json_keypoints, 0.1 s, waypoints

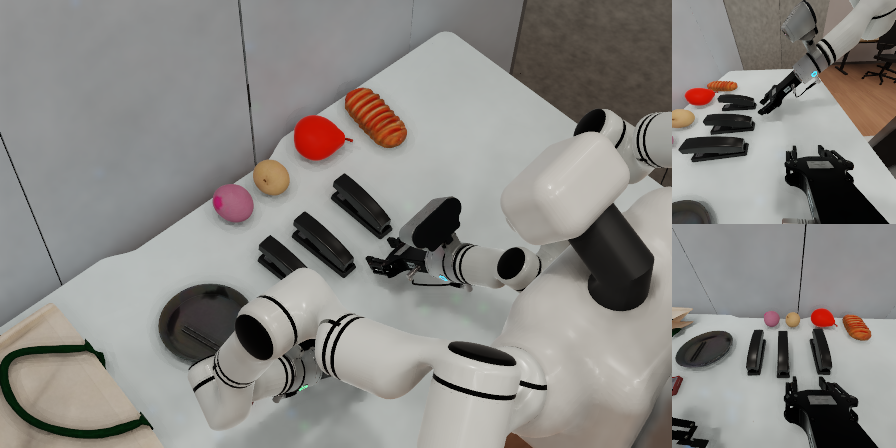R 399 -66 39, 76 4 -65, 5 -100 0, 47. L 291 88 41, -2 -77 -64, -100 3 0, 47. Camera -230 621 1426, 43 -39 -82, -68 -74 0
{"right": {"points": [308.4, -70.6, 117.5, 397.6, -32.5, 39.4, 401.1, -99.0, 39.3]}, "left": {"points": [294.3, 180.0, 118.3, 257.9, 89.2, 41.2, 325.1, 87.3, 41.0]}}

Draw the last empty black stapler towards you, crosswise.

{"right": {"points": [314.6, -99.4, 119.6, 404.6, -61.8, 41.9, 407.6, -129.5, 42.2]}, "left": {"points": [293.7, 178.4, 119.0, 257.2, 88.3, 40.8, 325.3, 86.5, 40.7]}}
